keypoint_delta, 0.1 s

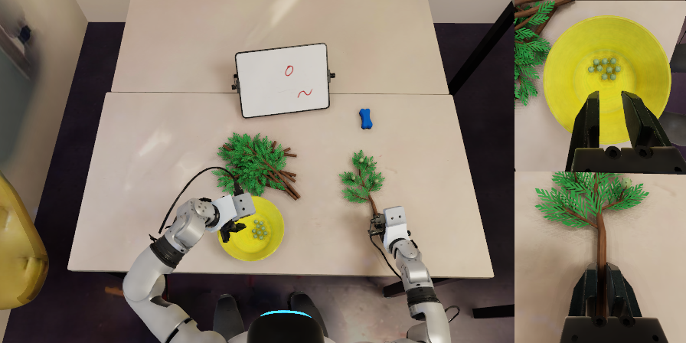R 321 994 293, -17 58 80, 98 0 20, 8. L -51 883 248, 49 86 15, 31 -2 -95, 22. Camera 1008, -1 92 40, 100 1 0

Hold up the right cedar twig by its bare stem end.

R502490498507495506490495502 L500500500501500496498500504
